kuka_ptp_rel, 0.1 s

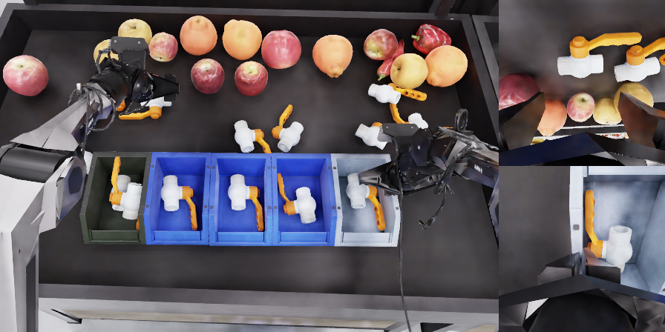R joints 2 115 -60 1 32 1, 364 -282 73, 14 0 -99, 1 100 0, 3. L joints -11 142 -109 15 30 -18, 592 218 101, 56 2 -83, 2 100 4, 85. Camera -3 1 845, 48 0 -88, 0 -100 1

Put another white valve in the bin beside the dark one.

R: GRIP(0.0)
L: PTP_REL {A1 -0.05, A2 -0.15, A3 0.31, A4 0.39, A5 -0.15, A6 -0.02}
L: GRIP(85.5)
